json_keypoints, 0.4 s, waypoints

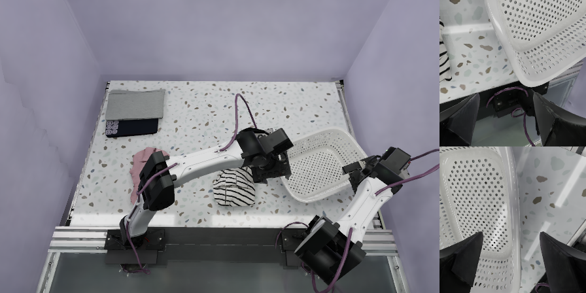R 162 -432 142, 36 -31 -88, -91 -34 -25, 72. L 175 -173 165, 21 -42 -88, 6 -90 44, 69. Camera -163 11 970, 49 0 -87, 1 -100 0
{"right": {"points": [119.0, -394.0, 248.0, 203.6, -415.9, 153.7, 119.7, -447.1, 130.9]}, "left": {"points": [150.0, -122.4, 271.1, 177.4, -212.4, 184.4, 171.8, -133.0, 145.5]}}

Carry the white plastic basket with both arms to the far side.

{"right": {"points": [122.4, -397.0, 252.9, 214.3, -420.9, 166.0, 132.2, -454.7, 138.3]}, "left": {"points": [159.7, -145.5, 250.7, 210.4, -224.6, 163.9, 179.9, -151.1, 124.5]}}
